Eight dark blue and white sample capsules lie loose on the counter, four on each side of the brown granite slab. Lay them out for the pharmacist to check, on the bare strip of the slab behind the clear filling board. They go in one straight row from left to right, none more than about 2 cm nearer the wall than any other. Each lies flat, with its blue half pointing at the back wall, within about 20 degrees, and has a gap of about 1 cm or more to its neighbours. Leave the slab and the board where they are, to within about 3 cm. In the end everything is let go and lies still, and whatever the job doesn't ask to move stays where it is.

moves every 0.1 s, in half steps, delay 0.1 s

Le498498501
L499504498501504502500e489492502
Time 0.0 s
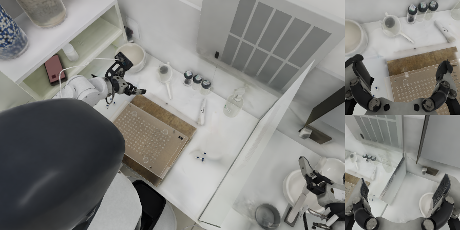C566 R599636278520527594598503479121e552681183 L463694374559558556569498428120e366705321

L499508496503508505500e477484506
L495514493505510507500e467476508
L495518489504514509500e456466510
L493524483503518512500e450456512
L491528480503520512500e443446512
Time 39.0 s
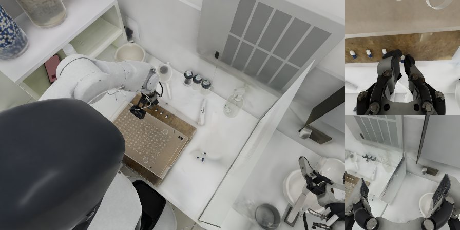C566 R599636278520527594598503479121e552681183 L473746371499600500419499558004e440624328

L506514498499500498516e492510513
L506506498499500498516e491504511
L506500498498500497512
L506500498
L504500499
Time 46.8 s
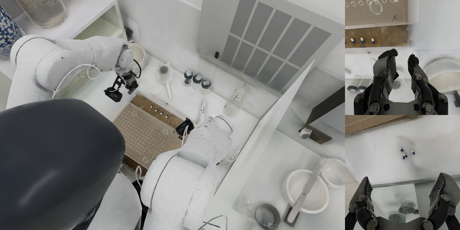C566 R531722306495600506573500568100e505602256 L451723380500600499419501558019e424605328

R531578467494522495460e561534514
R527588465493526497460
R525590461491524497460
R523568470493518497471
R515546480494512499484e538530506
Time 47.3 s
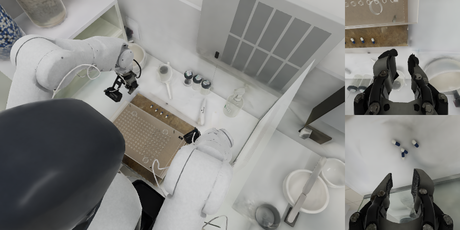C566 R538741298500600501584500554030e514610261 L451723380500600499419501558019e424605328

R510520493497506499494e531514496
R500508500
hold
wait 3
R499504503
R499510506
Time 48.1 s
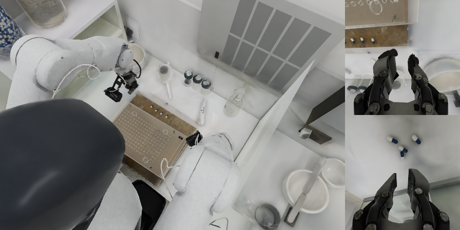C566 R540745297500600499587500550019e519614262 L451723380500600499419501558019e424605328

R496510505
R496510505
R496510505e513508498
R496510505e515508497
R495510506
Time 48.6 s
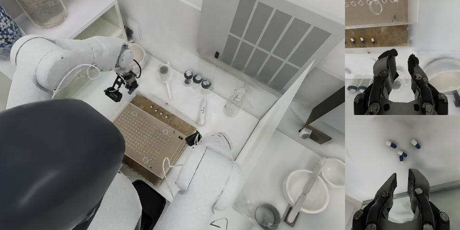C566 R539748298500600499586500550019e520616263 L451723380500600499419501558019e424605328

R496512508
R496512505
R498512504
R498512504
R498512504
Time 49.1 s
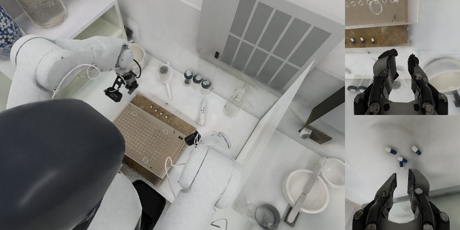C566 R539750299500600499586500550019e521618264 L451723380500600499419501558019e424605328

R497512502
R497514502e512510499
R498512501e513508498
R497508499
R500506500
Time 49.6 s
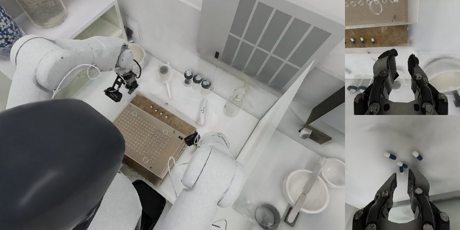C566 R538753299500600499586500550019e523620265 L451723380500600499419501558019e424605328

R500506500
R500508500
R500508500
R501506502
R500500500
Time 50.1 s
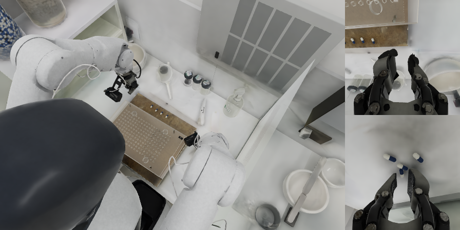C566 R538754299500600499586500550019e523621265 L451723380500600499419501558019e424605328

R500500500
R500498500
hold
R500498500500500500493
R500500500500500500493
R500500500500500500483
R500500500500500500487
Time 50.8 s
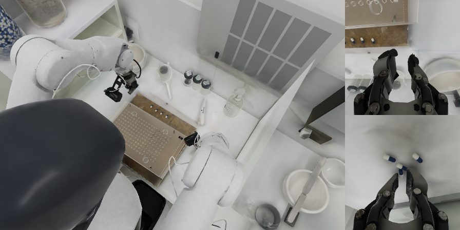C566 R538754300500600499586500550009e523621265 L451723380500600499419501558019e424605328

R500500500500500500495
hold
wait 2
R500492500
R500486500
R500470500
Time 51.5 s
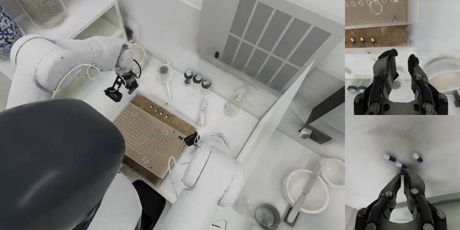C566 R538754300500600499586500550004e523621265 L451723380500600499419501558019e424605328

R500460500
R499472503
R501490502
hold
hold
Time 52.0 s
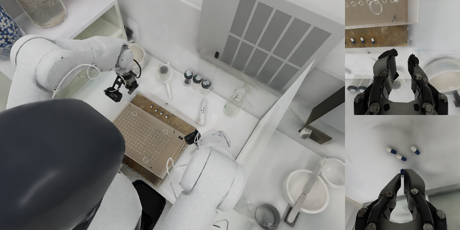C566 R539748300500600499586500550004e522617263 L451723380500600499419501558019e424605328

hold
R496496512500508500496
R494492526500514500496
R488486561502528499496
R485484581502540499496
R475482599502548499496
R471480602500552500496
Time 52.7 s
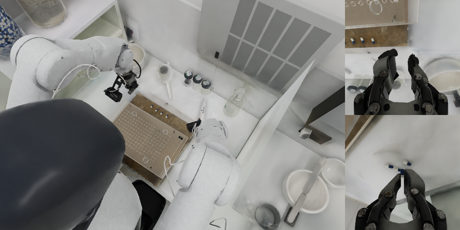C566 R536745311500600499596500527004e520620266 L451723380500600499419501558019e424605328

R455484601501550502496e496542527
R444488596503550501496e494546526
R425494585502552503496
R415498575501552502496
R410502566501550502496
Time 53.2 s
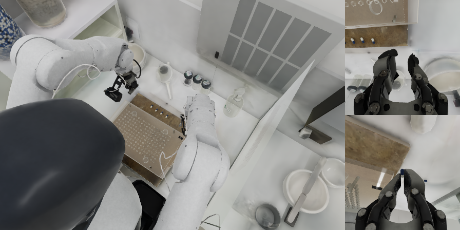C566 R526741332500600499599500483004e517628272 L451723380500600499419501558019e424605328

R405502563501550502496
R408508560501548502497e472560526
R410516559501544502497e469572526
R431532540501524504496
R452540525499506503496
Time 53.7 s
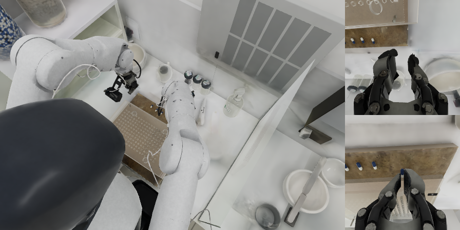C566 R503742349500600500580500440004e508642279 L451723380500600499419501558019e424605328

R482536510
R494530502
R503518498500500500515
R502508499500500500515
R503502501500500500512
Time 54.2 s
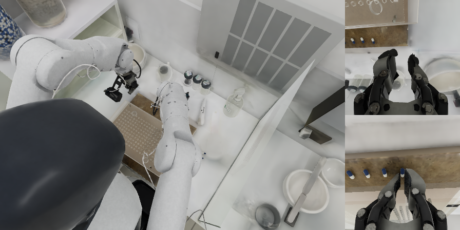C566 R499749351499600500579501439011e504650281 L451723380500600499419501558019e424605328

hold
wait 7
R500492500
R500484500
R502466499501504497500
R502454499502508499500
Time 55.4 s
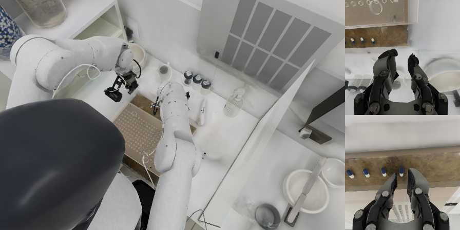C566 R500747351499600499579500439018e505648281 L451723380500600499419501558019e424605328

R520444491502526499500
R540442477500542500500
R558458465500550500500e570448467
R566474458501554502500e572456463
R559488455499550503500
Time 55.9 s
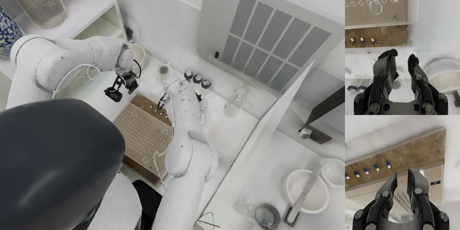C566 R509737345500600500556500417018e514637276 L451723380500600499419501558019e424605328

R557492459500544500500
R539496471500532500500
R526496478500522500500e492468491
R510496490500510500500e478474500
R514494495
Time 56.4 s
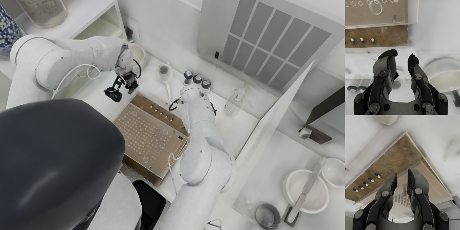C566 R518736338498600500528500404018e522632271 L451723380500600499419501558019e424605328

R503496501
R500496500
R502496499
R502496499
hold
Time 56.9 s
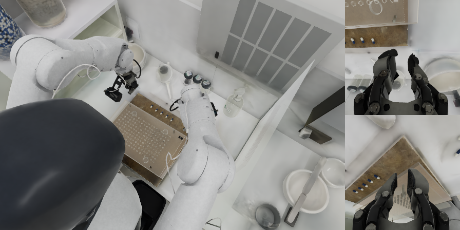C566 R519736337500600500528500404018e521630271 L451723380500600499419501558019e424605328

R498502494e499496498
R494510477499500503500e497484495
R494518456498502504500e490470490
R500522430497508502500e484458487
R512524412497514499500e480448482
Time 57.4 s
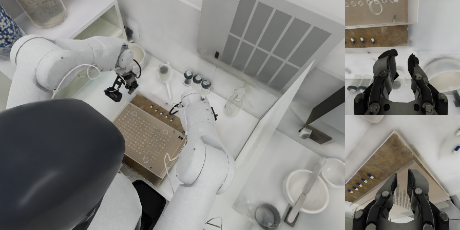C566 R518738331497600500526500403018e519626270 L451723380500600499419501558019e424605328

R526520400497520499500e478446479
R537514398498526497500e477450477
R544508405498528494500e480454477
R538502421501524494500e482464481
R527498450501516494500e488476486
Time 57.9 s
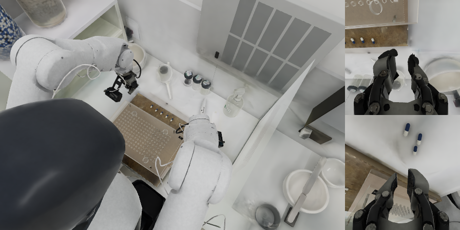C566 R524743309498600500506500400018e515615265 L451723380500600499419501558019e424605328

R511498478501506497500e494490495
hold
hold
hold
hold
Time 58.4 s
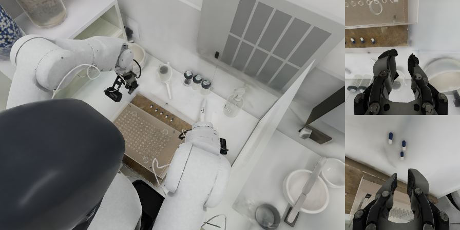C566 R527743304499600500501500400018e514613264 L451723380500600499419501558019e424605328

R503508501
R504514499
R507530500498498501500
R510540500e542534505
R510544500e547538505
R501544502
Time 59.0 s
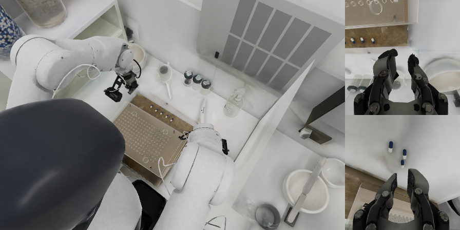C566 R529748305500600500502500400018e517617265 L451723380500600499419501558019e424605328

R498528501
R499520498
R503518501
R500514500500498500482
R500508500500498500482e512506497
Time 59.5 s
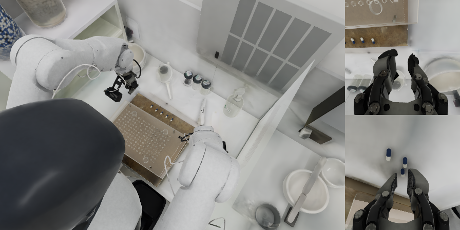C566 R529754305499600500502500400013e521622267 L451723380500600499419501558019e424605328

R500502500500500500491e511504495
hold
R497502499
hold
R497496499
R497488499
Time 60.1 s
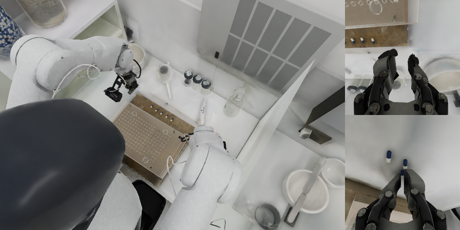C566 R529754305499600500502500400004e522622266 L451723380500600499419501558019e424605328

R500472500
R501458502
R502470503
R499488503
hold
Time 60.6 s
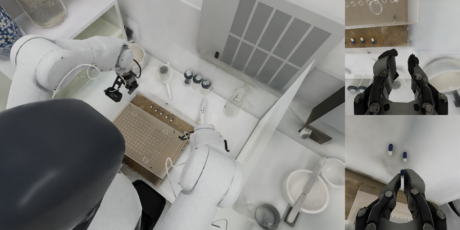C566 R529749305499600500502500400004e521618264 L451723380500600499419501558019e424605328

hold
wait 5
R503496512500492500496
R505492525500486500496
R508484555502474499496
R510482571500462500496
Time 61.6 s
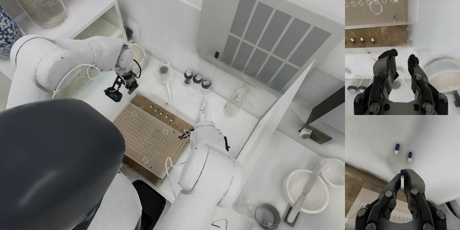C566 R530748307499600500507500400004e521618264 L451723380500600499419501558019e424605328

R501478591500454500496
R493480597500450500496
R468484595502448499496e484544530
R450490587502450499496e480546531
R426496577499450503496
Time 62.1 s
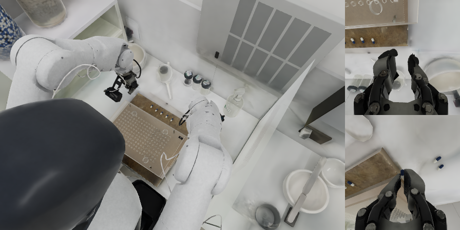C566 R529742328501600499547499412004e518626270 L451723380500600499419501558019e424605328

R419500570501448502496
R418512561501452502496
R421520554500458500496
R446532534500478500496e486558519
R470540520500494500496e505554511
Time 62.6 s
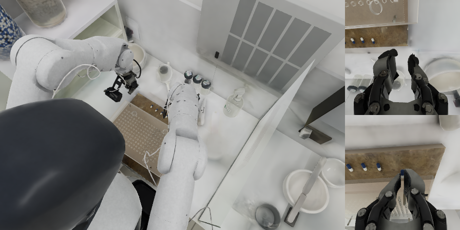C566 R509743345500600500580500440004e507638278 L451723380500600499419501558019e424605328

R486536507
R491528501
R497516499499498498515
R500508500499498498515
R502504499500500500512e509506499
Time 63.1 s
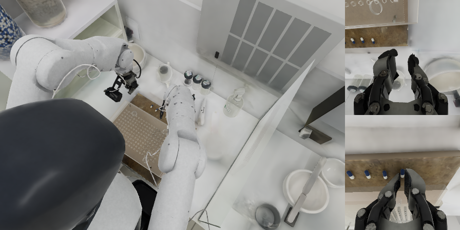C566 R506749347499600500581500442011e507645280 L451723380500600499419501558019e424605328

R503502498e511504498
R498504497
R498504497
hold
hold
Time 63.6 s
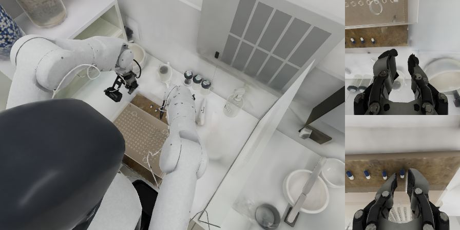C566 R507749347499600500581500441018e508645280 L451723380500600499419501558019e424605328

hold
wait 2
R500492500
R500482500
R509468496500490500500
R519456492500480500500
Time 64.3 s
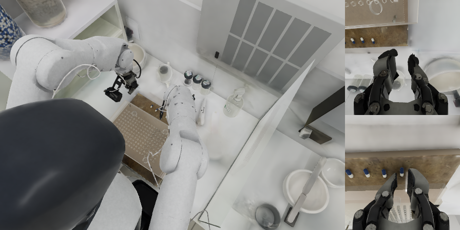C566 R506747346499600499582500443018e509644279 L451723380500600499419501558019e424605328

R530462484500460500500e528464484
R538474481502442499500e534468482
R535484476500436500500
R535488474500434500500
R541490475499432498500
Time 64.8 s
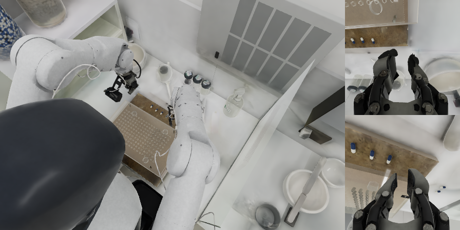C566 R513742342499600500599501485018e514636276 L451723380500600499419501558019e424605328

R545492474501434497500
R542494473502434499500e528482481
R542494473500434500500e530484480
R533494477500438500500
R534496479500442500500
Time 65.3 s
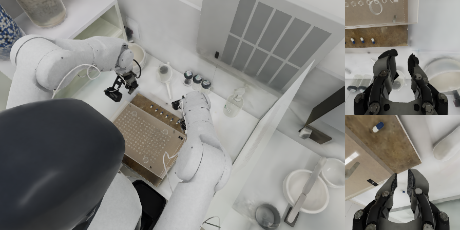C566 R522741336500600499591501541018e519632272 L451723380500600499419501558019e424605328

R529496483499460498500
R524496489501476497500
R509494496500488500500
R506494498
R504496502
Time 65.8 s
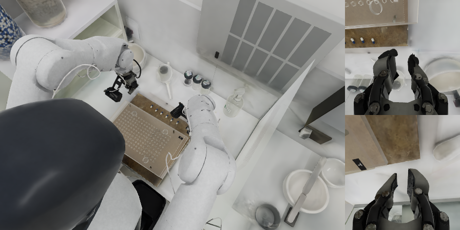C566 R527741332500600499573501568018e521629270 L451723380500600499419501558019e424605328

R504496502
R504496502
R503498501
R506500501502498499500e499496498
R516504499504492495500e499494498
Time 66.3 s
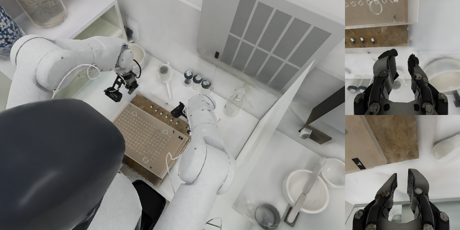C566 R527741332500600499573500568018e521629270 L451723380500600499419501558019e424605328

R528510495506482491500e496490498
R537516490508476490500e493486497
R540516480508470490500e491482497
R539516469504466492500e489480495
R537516458501462494500e489480495
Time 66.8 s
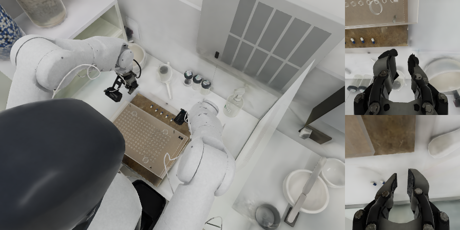C566 R534744331506600506560492579018e520627270 L451723380500600499419501558019e424605328

R531514445496462498500e489482495
R523512434491464501500e491482494
R516508428489468505500e491482494
R510506430487474506500e492484496
R508502441489482505500e492488496
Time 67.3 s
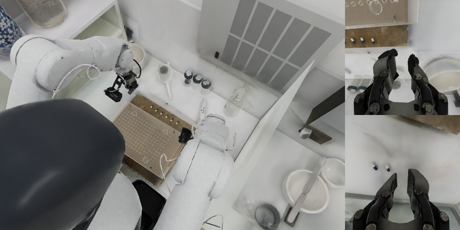C566 R540747318503600505531494595018e518623269 L451723380500600499419501558019e424605328

R504500463492490503500e494492499
R503500483e497496499
hold
hold
hold
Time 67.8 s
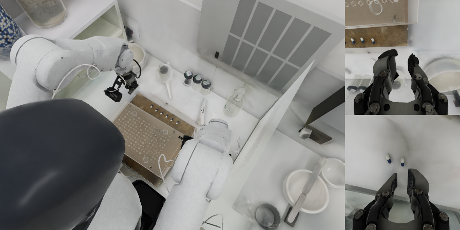C566 R541748310500600499523501597018e517621268 L451723380500600499419501558019e424605328

hold
R496504501
R494508502
R489516502
R487524502e522514497
R489526502e528516495
R489526502
R494522502
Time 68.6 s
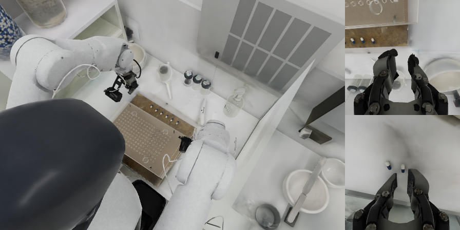C566 R540752310501600499523501597018e520623268 L451723380500600499419501558019e424605328

R496518501
R498512501501500502482
R498506501500500500482e514504495
R498502501500500500491
R495502503
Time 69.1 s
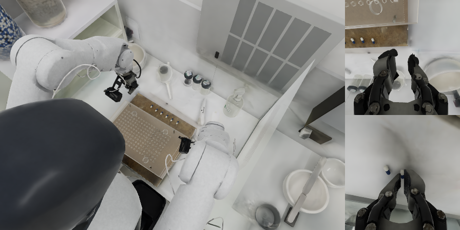C566 R540754310501600499523500597005e521626268 L451723380500600499419501558019e424605328

R497502502
R497502499
R497496499
R497488499
R500472500
R501458502
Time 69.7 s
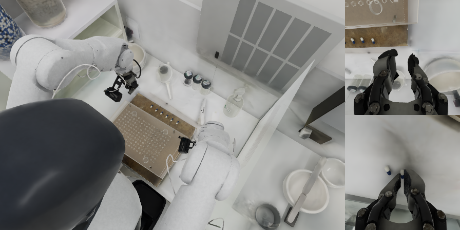C566 R539754310500600499523501597004e522625268 L451723380500600499419501558019e424605328

R502470503
R501488504
hold
hold
R497494509500492500496
R494490519502484499496
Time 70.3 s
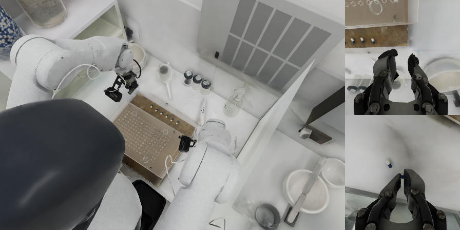C566 R539749310500600499522501598004e521622267 L451723380500600499419501558019e424605328

R485484542503466501496
R481478557501450502496
R471478568500442500496
R465480570502438499496
R454482570503436501496e490522517
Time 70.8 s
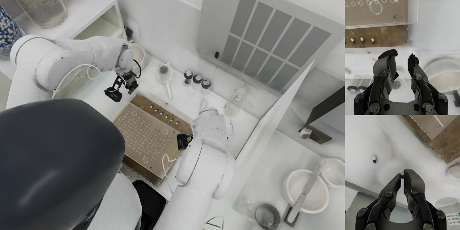C566 R536745320501600499488501599004e519623268 L451723380500600499419501558019e424605328

R451484567501436502496e488524518
R442492564501436502496
R438496559502436499496
R434506552500442500496
R433514551500448500496e481542522
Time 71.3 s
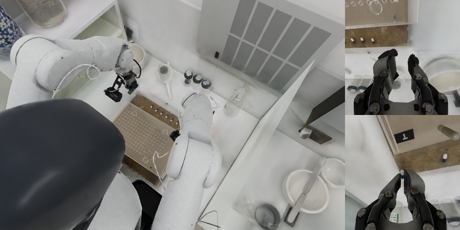C566 R521741337501600500431500573004e513629274 L451723380500600499419501558019e424605328

R453528534500470500496e501546516
R464538522501490504496
R486534507
R494528502
R503514501500500500515e516514499
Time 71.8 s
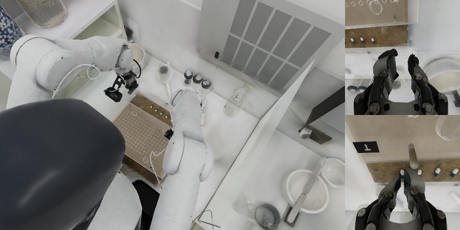C566 R513748343500600500419500558004e511638278 L451723380500600499419501558019e424605328

R503506501502500499515e515508497
R498500504501502502512
R497502499
hold
hold
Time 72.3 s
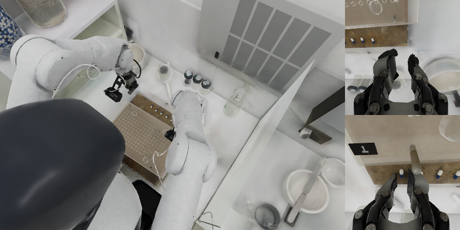C566 R513749343500600500419500559018e513640277 L451723380500600499419501558019e424605328

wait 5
R500492500
R500486500
R503470498500504500500
R509460499502508499500
R522462490502526499500e536474478
R532468483502542499500e546476476
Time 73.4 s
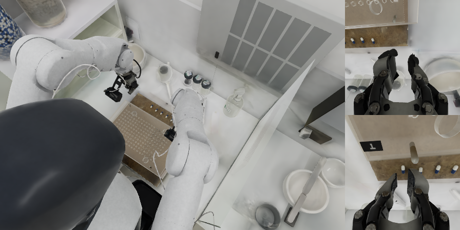C566 R514744341501600500423501563018e514636276 L451723380500600499419501558019e424605328

R533480477502552503500
R535486476501556502500
R535492476500552500500
R529492483502546499500e503478491
R521494488502532499500e486476497
